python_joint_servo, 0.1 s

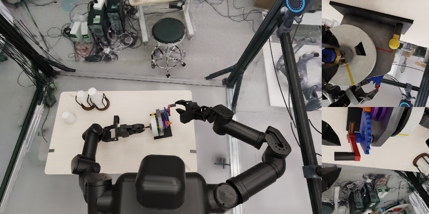R joints 100 -116 -82 -118 -14 16 22, 496 -104 199, 46 60 -66, 75 13 65, 36. L joints -25 32 -21 -55 84 83 -47, 391 120 87, 17 -99 1, 25 6 97, 26. Camera 48 -5 1288, 38 0 -93, 0 -100 -1
right.servo_j([1.741, -2.025, -1.439, -2.055, -0.240, 0.287, 0.379])
right.gripper.move(0.036)
left.servo_j([-0.434, 0.563, -0.362, -0.955, 1.464, 1.442, -0.812])
left.gripper.move(0.026)

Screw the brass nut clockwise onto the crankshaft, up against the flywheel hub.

left.servo_j([-0.431, 0.559, -0.359, -0.958, 1.468, 1.440, -0.804])
left.gripper.move(0.000)
